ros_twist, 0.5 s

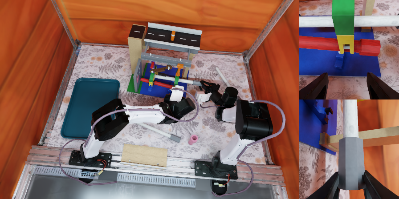R 430 -236 102, 80 56 -20, 27 -3 96, 28. L 335 -86 111, 85 -8 -52, -10 -99 -2, 49. Camera -135 19 940, 47 2 -88, 8 -100 2

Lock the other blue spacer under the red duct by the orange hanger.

right_twist: {linear: {x: 0.008, y: -0.032, z: 0.015}, angular: {x: -0.01, y: -0.06, z: 0.00}}
right_gripper: {position: 0.000}
left_twist: {linear: {x: 0.000, y: 0.000, z: 0.000}, angular: {x: 0.00, y: 0.00, z: 0.00}}
left_gripper: {position: 0.050}
